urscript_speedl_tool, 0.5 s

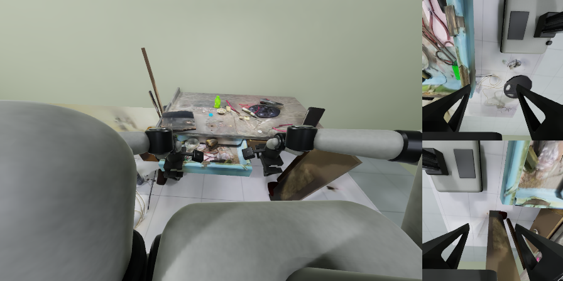R 240 451 291, 1 100 2, -3 -2 100, 89. L -132 457 271, -1 100 -1, 5 -1 -100, 89. Base. Camera 510, 1 71 70, 100 -2 0

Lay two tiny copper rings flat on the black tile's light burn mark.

speedl(in_tool([0.000, 0.000, 0.000, 0.00, 0.00, 0.00]), a=5) # right
rq_move(2) # right
speedl(in_tool([0.000, 0.000, 0.000, 0.00, 0.00, 0.00]), a=5) # left
rq_move(3) # left
set_base([0.050, 0.000, 0.000])
